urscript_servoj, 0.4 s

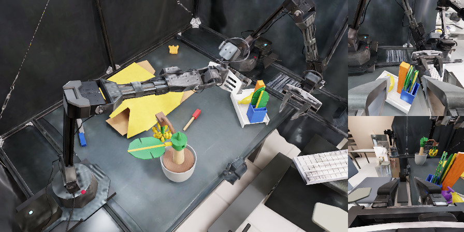R joints 92 27 32 92 -88 -31, -343 -256 120, 0 100 -6, 100 0 0, 42. L joints -17 19 -5 25 10 -33, -183 -147 269, -22 -89 -39, -97 19 13, 47. Camera -510 512 918, 45 -44 -78, -71 -71 0
servoj([1.5975, 0.4714, 0.5661, 1.6067, -1.5323, -0.5382]) # right
rq_move(85) # right
servoj([-0.2945, 0.3258, -0.0842, 0.4336, 0.1768, -0.5820]) # left
rq_move(62) # left

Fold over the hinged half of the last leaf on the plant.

rq_move(84) # right
servoj([-0.2766, 0.1640, -0.0345, 0.2081, 0.4639, -0.4454]) # left
rq_move(59) # left
